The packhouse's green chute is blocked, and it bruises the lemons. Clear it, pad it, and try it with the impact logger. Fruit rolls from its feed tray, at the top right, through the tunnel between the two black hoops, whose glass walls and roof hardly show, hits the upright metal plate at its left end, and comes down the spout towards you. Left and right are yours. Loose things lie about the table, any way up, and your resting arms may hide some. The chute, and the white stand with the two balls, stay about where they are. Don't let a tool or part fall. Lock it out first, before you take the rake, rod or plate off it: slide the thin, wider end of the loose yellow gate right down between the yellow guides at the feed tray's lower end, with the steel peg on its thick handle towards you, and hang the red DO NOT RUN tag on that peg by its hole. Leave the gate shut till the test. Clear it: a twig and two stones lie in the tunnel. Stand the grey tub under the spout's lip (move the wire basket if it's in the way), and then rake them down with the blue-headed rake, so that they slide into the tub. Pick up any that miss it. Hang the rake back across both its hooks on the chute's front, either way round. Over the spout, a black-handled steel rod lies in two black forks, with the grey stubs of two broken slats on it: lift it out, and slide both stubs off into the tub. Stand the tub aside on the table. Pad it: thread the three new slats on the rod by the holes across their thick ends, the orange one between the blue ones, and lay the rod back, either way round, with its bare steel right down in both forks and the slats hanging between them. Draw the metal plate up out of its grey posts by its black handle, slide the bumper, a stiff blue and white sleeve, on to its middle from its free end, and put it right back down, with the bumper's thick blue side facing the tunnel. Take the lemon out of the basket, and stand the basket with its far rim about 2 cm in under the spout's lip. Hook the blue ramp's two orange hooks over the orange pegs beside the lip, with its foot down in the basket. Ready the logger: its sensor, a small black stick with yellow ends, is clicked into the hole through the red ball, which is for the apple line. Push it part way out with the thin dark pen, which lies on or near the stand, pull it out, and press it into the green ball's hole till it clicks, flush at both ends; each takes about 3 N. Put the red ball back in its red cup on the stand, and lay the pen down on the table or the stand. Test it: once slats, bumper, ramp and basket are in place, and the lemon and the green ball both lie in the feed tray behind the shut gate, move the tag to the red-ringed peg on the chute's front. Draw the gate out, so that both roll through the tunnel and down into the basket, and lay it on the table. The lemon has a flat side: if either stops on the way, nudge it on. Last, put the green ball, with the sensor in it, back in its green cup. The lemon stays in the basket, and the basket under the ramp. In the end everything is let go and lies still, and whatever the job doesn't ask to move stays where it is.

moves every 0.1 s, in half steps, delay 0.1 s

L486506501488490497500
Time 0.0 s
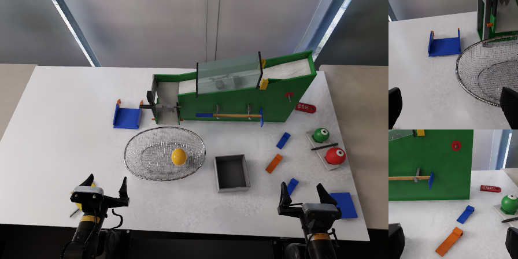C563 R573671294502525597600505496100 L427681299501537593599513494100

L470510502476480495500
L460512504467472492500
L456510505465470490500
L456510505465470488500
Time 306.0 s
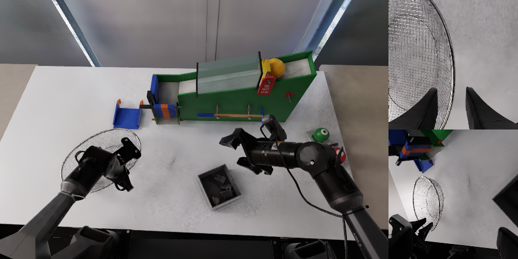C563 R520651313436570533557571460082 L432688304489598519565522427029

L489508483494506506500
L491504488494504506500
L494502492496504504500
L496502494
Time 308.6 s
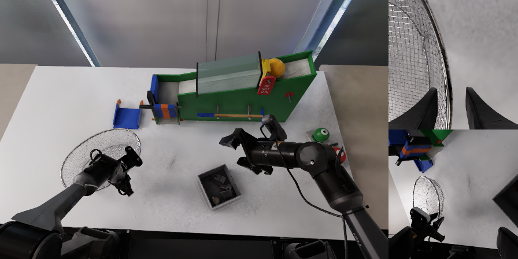C563 R520651313436570533557571460082 L428705305486598516562521425029

L500510504
L500506504
L500506504
L500506504
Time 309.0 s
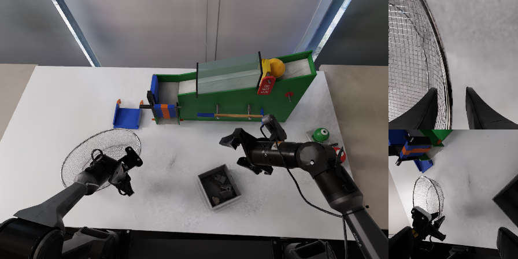C563 R520651313436570533557571460082 L428706305486598516562522425029

L500506504502496500472
L500504502502498500472
L500502502500498500486
L500504498498500500491
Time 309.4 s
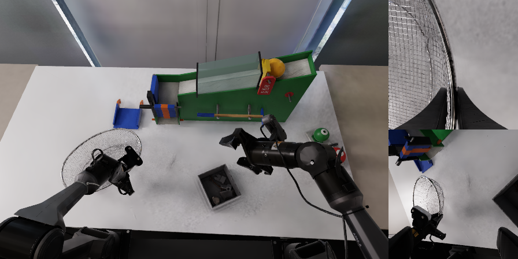C563 R520651313436570533557571460082 L428706306485597518563523426010

L500504496498500500491
L500504496498500500491
L500502496
L500502496
L500502496
L500502496
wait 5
L524476495498510500491
L548450491498518498491
L570440490500528498491
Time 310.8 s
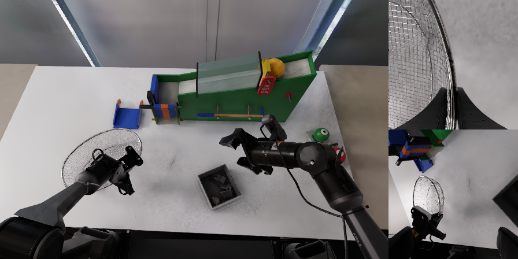C563 R520651313436570533557571460082 L430704305486598517561522424010

L582440491502532498492
L584446495504532498493
L588458495504532496494
L592468493502534496495
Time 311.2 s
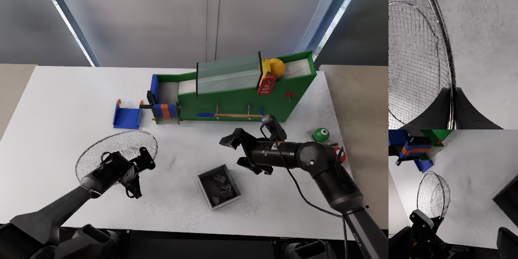C563 R520651313436570533557571460082 L442697303488598518546522414006

L584474493502530496495
L586488495504530496500
L590498497504532494496
L588504497504532494496
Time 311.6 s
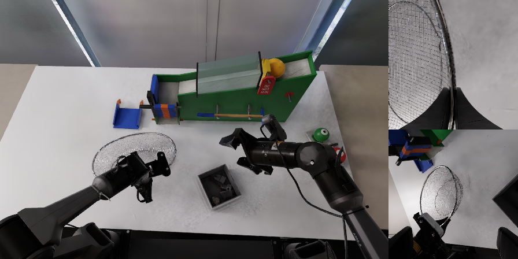C563 R520651313436570533557571460082 L454697300491598518531520407006

L590514499504534494496
L594522498504536494495
L592526496504536494495
L573530512502528494494
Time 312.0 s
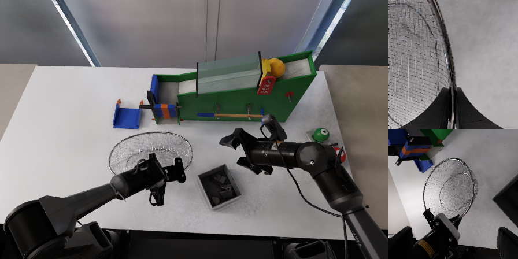C563 R520651313436570533557571460082 L466700300495598520515521403008

L551532523502520494494
L533524524502514496493
L520516525500510498493
L512510527500506498492
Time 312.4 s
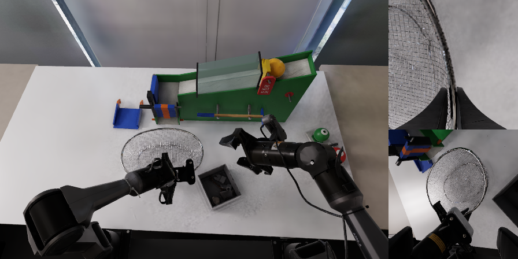C563 R520651313436570533557571460082 L472704303499598522509522403010

L508508528
L505506518
L503506514
L503506512
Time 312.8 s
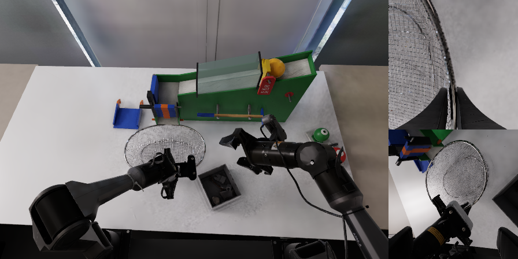C563 R520651313436570533557571460082 L473705308500597523507523403009

L503506514
L501504514
L501506514
L498506508
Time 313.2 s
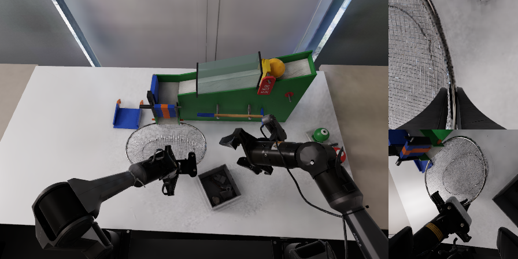C563 R520651313436570533557571460082 L473704310501597523507523403009

L498506502
L498506498
L498506496
L498506496
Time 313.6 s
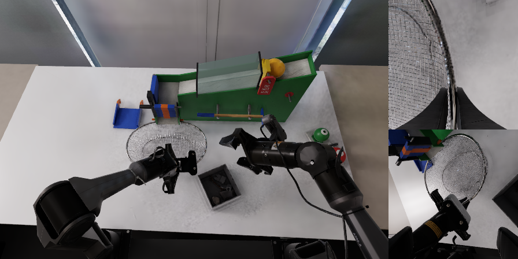C563 R520651313436570533557571460082 L474705311501597523507523403009

L498506496
L498506496
L498506496
L498506496
L498506496
L498506496
L498506496
L498506496
L498506496496498502514
L498506496496498502514
L498504496496498502510
L504488506
L507486510
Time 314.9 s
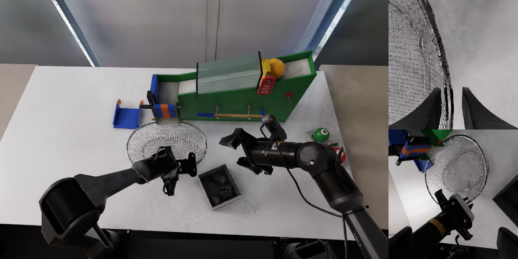C563 R520651313436570533557571460082 L472707309498598519507519402022

L507486510
L507486510506502496500
L507488510
L506492508
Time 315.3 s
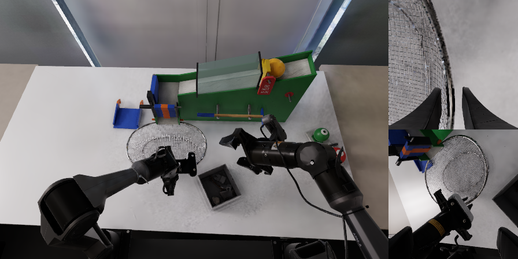C563 R520651313436570533557571460082 L472706309499598520507520402022

L502496504
L502498504
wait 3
L502462494
L501426488
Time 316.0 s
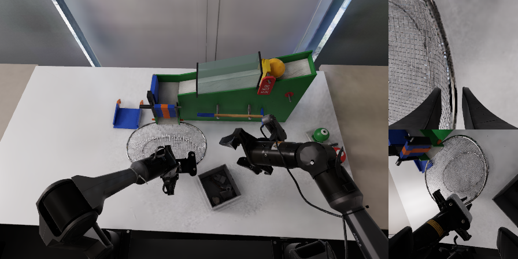C563 R520651313436570533557571460082 L473705310500598521507521403022

L480424507502486496500
L457444525502476492500
L452468533499472490500
L446480541501468490500
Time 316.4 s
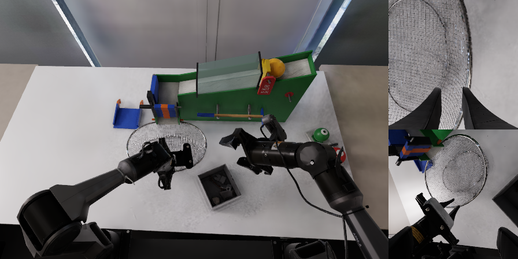C563 R520651313436570533557571460082 L467693315502597525519524405022

L445484545501468488500
L450488543501470488500
L453488549503470486500
L451488555505468484500
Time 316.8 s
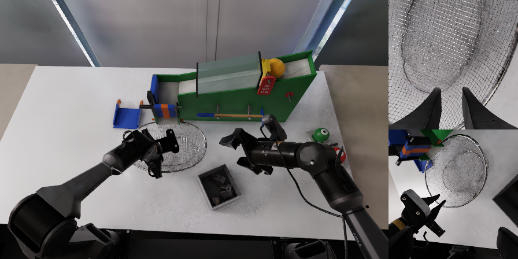C563 R520651313436570533557571460082 L459691322502597526535524409022

L457488551505470486500
L455490553505470486500
L451492557505468484500
L457498551505470486500
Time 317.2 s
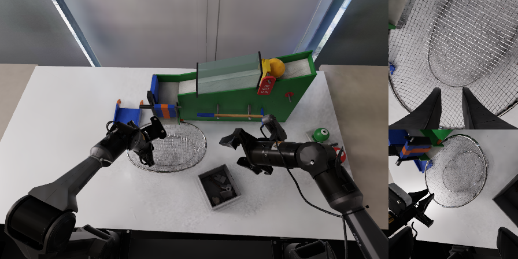C563 R520651313436570533557571460082 L450689331505595531552524418022

L453502553505470486500
L451504557505468484500
L455506553503470486500
L453508555503468484500
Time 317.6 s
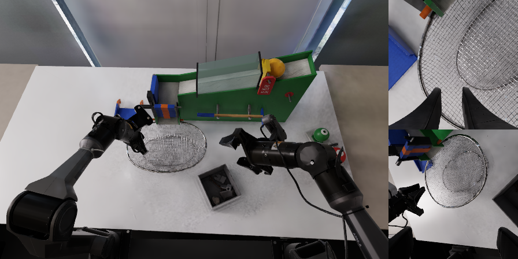C563 R520651313436570533557571460082 L442688340506593535567523430022

L451512557505466484500
L455512553505470486500
L453516555505468484500
L451518559505468484500
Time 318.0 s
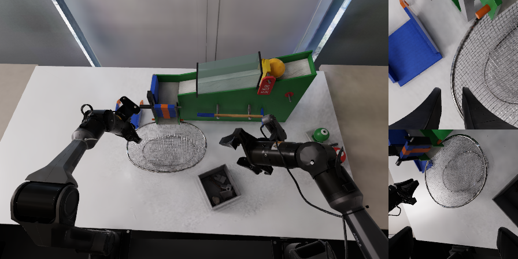C563 R520651313436570533557571460082 L432690350506592540581519445022

L455518555505470484500
L453520555505468484500
L451522557505466484500
L453522555505468486500
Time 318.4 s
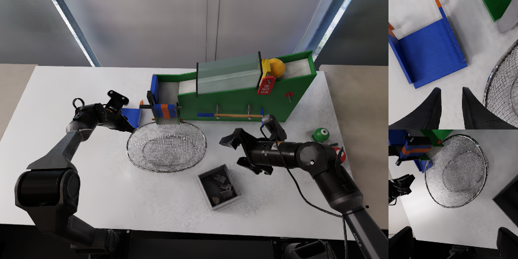C563 R520651313436570533557571460082 L425692358506590543589515458022

L451524557507466484500
L451524557507466484500
L453524553505468484500
L470518536503478488500
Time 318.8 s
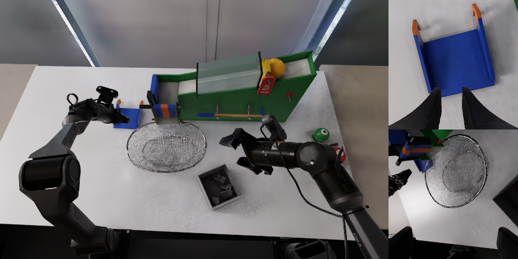C563 R520651313436570533557571460082 L417696367504588547596510474022

L476514530503482490500
L480514527503482490500
L480514527503482490500
L481514525502484492500
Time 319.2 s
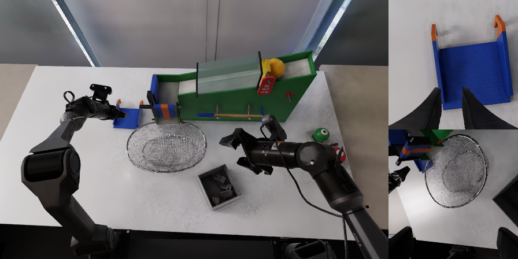C563 R520651313436570533557571460082 L413697371503587549598506482022

L485512521502486492500
L487510519502488492500
L489510515502488494500
L489510515502488494500
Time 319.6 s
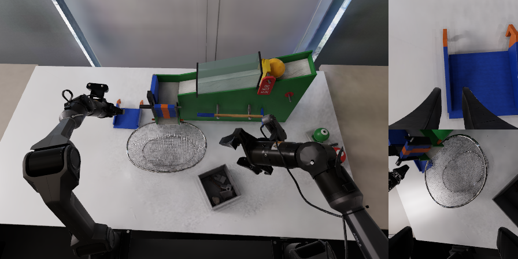C563 R520651313436570533557571460082 L410698374503587550599504488022

L489510515502488494500
L491510513502492494500
L494508508500494496500
L498506506500496496500
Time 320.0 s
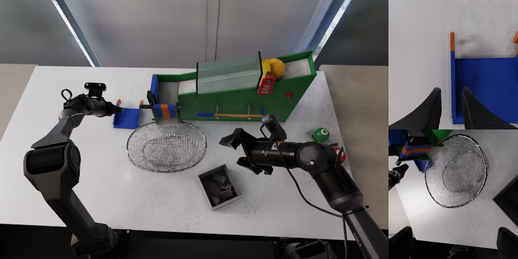C563 R520651313436570533557571460082 L408699376502586551600503491022

L502506504
L502506502
L502508502
L502506502
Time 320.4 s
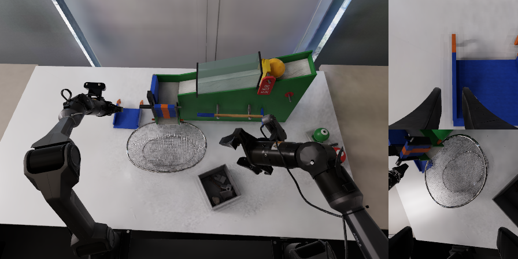C563 R520651313436570533557571460082 L408699376502586551600502492022

hold
hold
hold
hold
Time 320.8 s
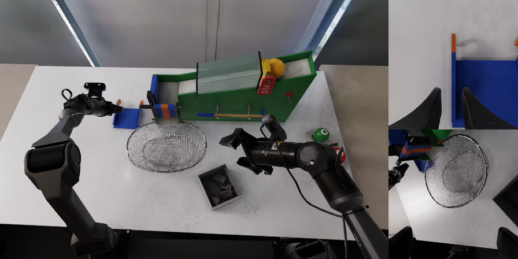C563 R520651313436570533557571460082 L408700377502586551600501493022

hold
L505522514
L507540524
L508548530
L510544527
L511530523
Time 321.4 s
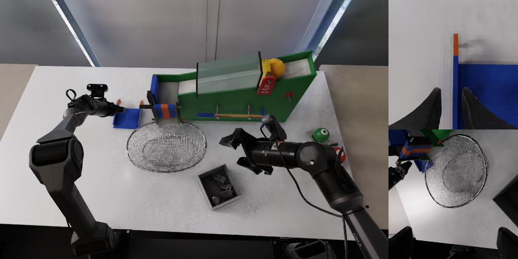C563 R520651313436570533557571460082 L408707380502587549600501494022

L509522521
L507516518
L505514516
L507514514
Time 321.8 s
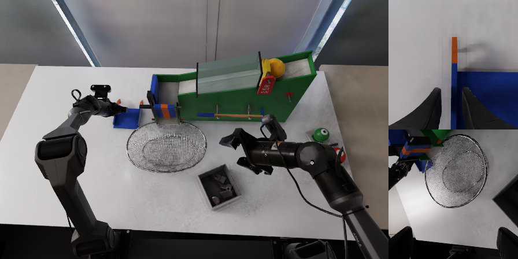C563 R520651313436570533557571460082 L409711382502587550600501494022

L507514514
L507514514
L507512514
L507508510
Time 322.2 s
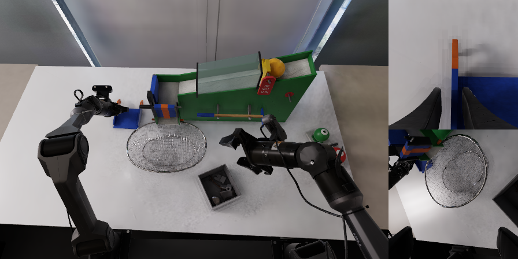C563 R520651313436570533557571460082 L409714384502587550600501494022

L506504506
L506500504
L506498504
L506498504
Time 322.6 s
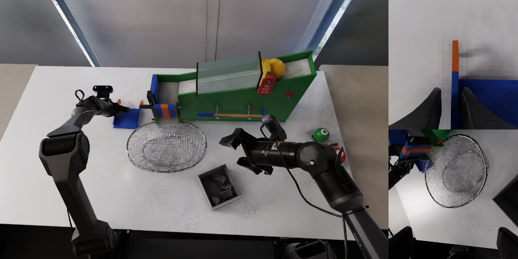C563 R520651313436570533557571460082 L409714384502587550600501494022

L506498504500502502479
L504498504500502502479
L502498502500502502492
L500500500500502502495
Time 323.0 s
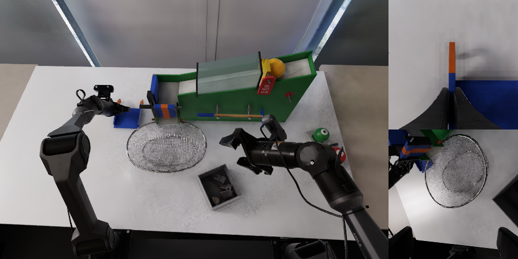C563 R520651313436570533557571460082 L410714385502587550600501493006

L500500500500500500495
L500500500500500500495
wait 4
L496470498
L494438498
L497406488504500500495
L499382480508498502495
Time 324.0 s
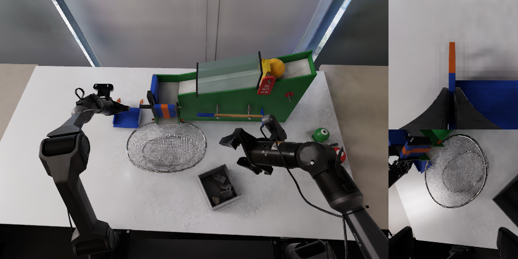C563 R520651313436570533557571460082 L410708385502587550600502492006

L504374462512496501495
L507376442512496501495
L509388423512496501495
L511392415514496501495
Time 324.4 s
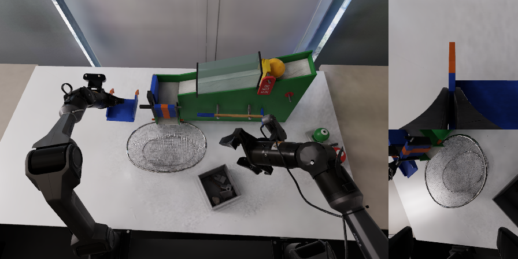C563 R520651313436570533557571460082 L411686379500582558600504494006

L519398409518498499495
L526402406520500499495
L541410407526500498495
L551414407530502498495
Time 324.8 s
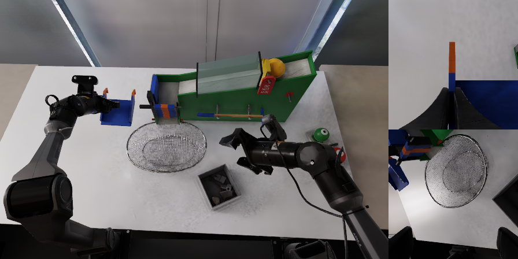C563 R520651313436570533557571460082 L416667362500573568600506494006

L557432418532502496495
L556448431530504494495
L554456439530502492495
L536472460520502495495
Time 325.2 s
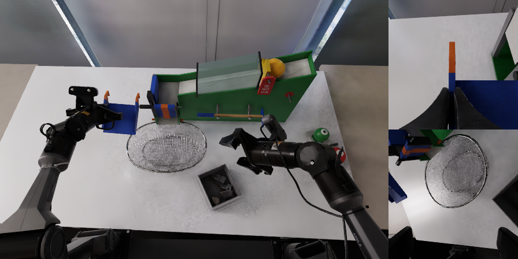C563 R520651313436570533557571460082 L424659351502562578599506492006

L538476458522502493495
L541476449525504490495
L549476445529504488495
L549476441533506488495
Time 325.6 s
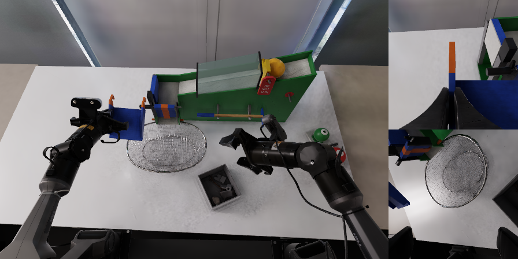C563 R520651313436570533557571460082 L433655342508550587599504489006

L548478437535506486495
L539482446529504486495
L537492444529504484495
L536502438531506480495
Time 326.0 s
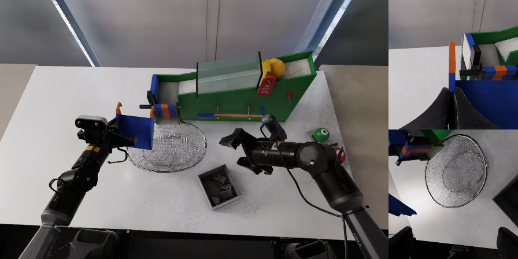C563 R520651313436570533557571460082 L440652334514535593599500485006

L527504448525504482495
L525530476511502487495
L526550502500500494495
L529568514494500496495
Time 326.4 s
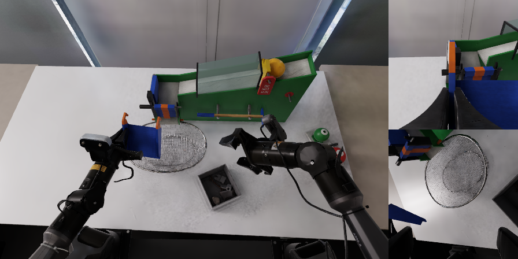C563 R520651313436570533557571460082 L447657328520525595598494481006

L522578529484496501495
L518580539478496503495
L517576545476496507495
L512544533486496505495
